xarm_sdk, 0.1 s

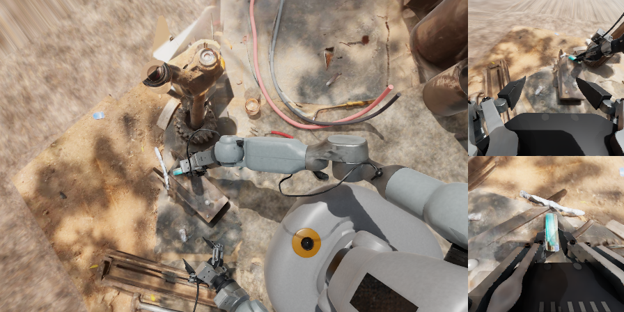R 608 29 96, 43 49 -76, 75 -66 0, 23. L 414 218 254, 80 -11 -59, -14 -99 -1, 92. Camera 419 -48 1307, 4 -6 -100, -84 -54 0
right.set_servo_cartesian([608.1, 29.3, 95.8, 179.9, -40.7, 48.6])
right.set_gripper_position(211)
left.set_servo_cartesian([413.9, 217.7, 254.3, -179.5, -53.9, -8.2])
left.set_gripper_position(850)

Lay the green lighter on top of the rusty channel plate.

right.set_servo_cartesian([609.4, 29.4, 92.6, 179.8, -40.7, 48.7])
right.set_gripper_position(0)
